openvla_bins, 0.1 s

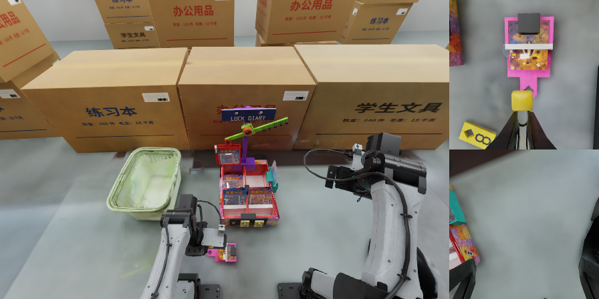R 385 115 602, 18 29 94, 93 25 -26, 97. L -66 345 682, 31 63 71, -2 76 -65, 10. Camera 822, -2 -68 -73

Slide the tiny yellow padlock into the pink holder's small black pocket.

128 128 128 128 128 128 254 132 134 131 125 130 129 0
